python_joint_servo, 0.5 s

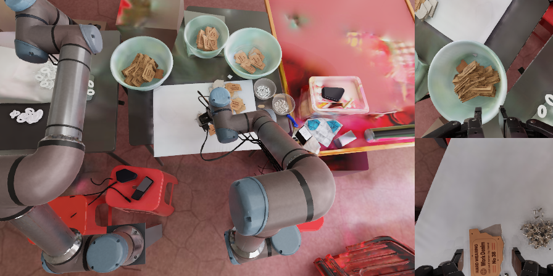R joints 97 -72 116 -135 -90 75, 493 -110 43, 0 -1 -100, 92 39 0, 66. L joints 89 -61 63 -104 -104 -38, 751 356 311, 20 -25 -95, -55 77 -32, 25. Camera 108 -6 1108, 29 -6 -95, -8 -100 4
right.servo_j([1.693, -1.251, 2.029, -2.353, -1.567, 1.305])
right.gripper.move(0.066)
left.servo_j([1.547, -1.066, 1.099, -1.811, -1.817, -0.664])
left.gripper.move(0.025)

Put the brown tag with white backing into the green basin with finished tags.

right.servo_j([1.694, -1.237, 2.041, -2.377, -1.558, 1.290])
